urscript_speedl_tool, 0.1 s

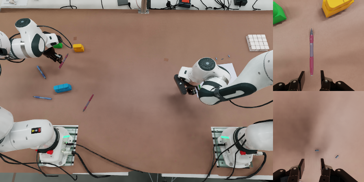R 322 994 352, 2 100 3, -36 -2 93, 38. L -521 966 534, 1 100 -1, 94 -2 -33, 36. Camera 1038, 0 95 32, 100 0 0

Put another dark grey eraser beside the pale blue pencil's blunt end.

speedl(in_tool([-0.001, 0.003, 0.018, 0.00, 0.00, 0.00]), a=5) # right
rq_move(146) # right
speedl(in_tool([0.000, 0.000, 0.041, 0.00, 0.00, 0.00]), a=5) # left
rq_move(153) # left
